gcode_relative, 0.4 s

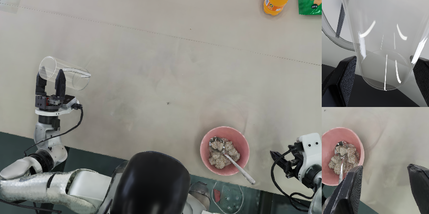R 236 -264 124, 44 53 -72, 56 -80 -24, 49. L 240 356 153, 90 20 39, 1 88 -47, 61. Camera 29 -11 1057, 23 8 -97, 32 -95 0

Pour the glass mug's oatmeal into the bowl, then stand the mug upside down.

T1 G91 G1 X0.2 Y0.5 Z-0.5 A0.0 B0.0 C0.0 S50.2
T2 G91 G1 X-45.4 Y27.1 Z-16.0 A19.8 B8.7 C0.0 S45.0
